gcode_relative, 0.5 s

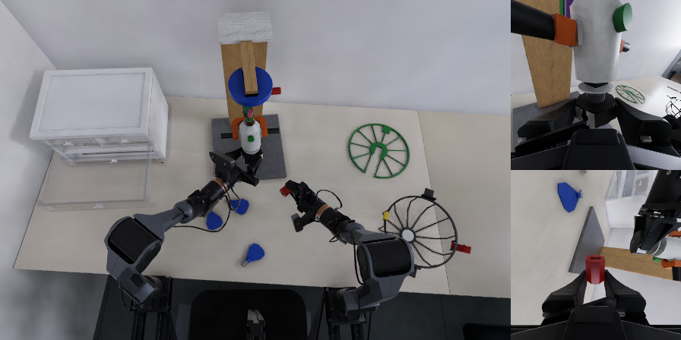R 333 -118 113, 66 65 -37, 25 28 93, 28. L 402 20 191, 80 -57 -18, -53 -82 22, 62. Camera -6 -3 1088, 37 0 -93, 6 -100 2

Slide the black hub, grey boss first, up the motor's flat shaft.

T1 G91 G1 X0.0 Y0.0 Z0.0 A0.0 B0.0 C0.0 S0.0
T2 G91 G1 X1.9 Y-0.1 Z4.8 A0.0 B0.0 C0.0 S20.5
